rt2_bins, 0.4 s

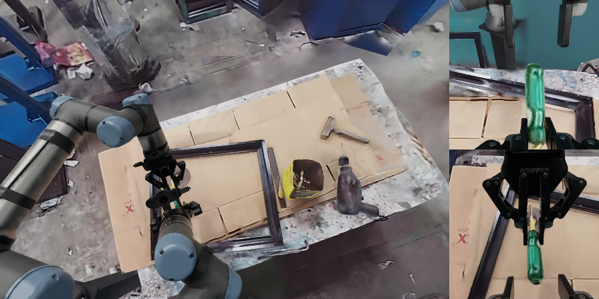R 403 40 302, 34 25 -91, 58 -82 0, 49. L 460 78 239, -64 -42 -64, -56 83 1, 20. Camera 352 -117 1098, 32 7 -95, 22 -98 0

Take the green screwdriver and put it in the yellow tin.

0 132 131 118 128 128 128 115 128 128 128 128 128 128 255
